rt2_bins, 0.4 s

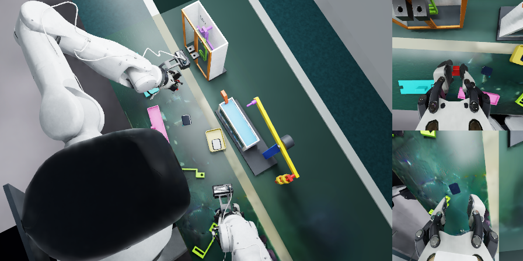R 270 -162 107, 9 24 -97, 95 -32 0, 50. L 330 380 112, 53 4 -84, 7 -100 0, 15. Camera 187 -75 1213, 10 21 -97, 90 -45 0

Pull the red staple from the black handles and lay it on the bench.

0 128 128 128 128 128 128 151 114 105 107 124 183 127 255
